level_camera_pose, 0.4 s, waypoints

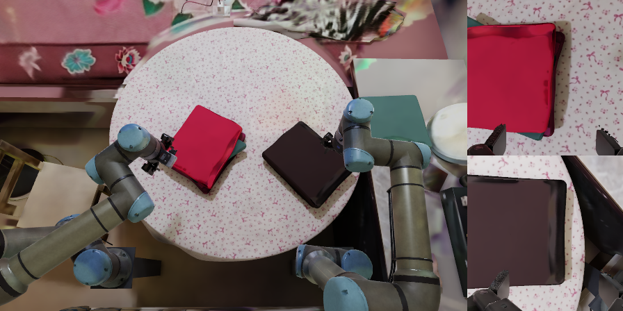R 403 1058 373, 12 99 -12, 69 -17 -71, 88. L -228 1069 378, 9 98 15, -49 18 -85, 88. Camera 1355, 2 94 34, 100 -2 0
R601764343512599488569483429088 L443767345509598515451518415088

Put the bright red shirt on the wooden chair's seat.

R601764343512599488569483429087 L460802343508599515452517414088
